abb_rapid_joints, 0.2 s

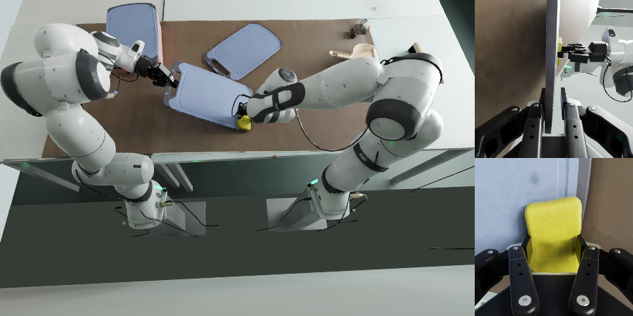R joints 44 -6 8 -156 47 165 19, 290 -48 29, 6 38 -92, -15 -91 -39, 51. L joints -7 4 11 -131 -54 89 48, 406 250 143, -32 -86 -40, -6 -40 91, 20. Camera -289 23 1041, 36 -2 -93, -4 -100 1
T_ROB_R: MoveAbsJ [44.0,-6.3,7.8,-155.7,46.7,165.2,18.5], vmax, fine, tool0;
T_ROB_R: g_MoveTo 51.2;
T_ROB_L: MoveAbsJ [-7.4,4.4,11.2,-130.8,-54.5,88.7,48.0], vmax, fine, tool0;
T_ROB_L: g_MoveTo 20.0;

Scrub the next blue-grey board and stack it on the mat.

T_ROB_R: MoveAbsJ [44.3,-4.5,7.8,-155.8,47.3,166.2,17.3], vmax, fine, tool0;
T_ROB_R: g_MoveTo 11.5;
T_ROB_L: MoveAbsJ [-7.7,3.7,11.1,-131.1,-54.0,89.6,47.3], vmax, fine, tool0;
T_ROB_L: g_MoveTo 19.5;
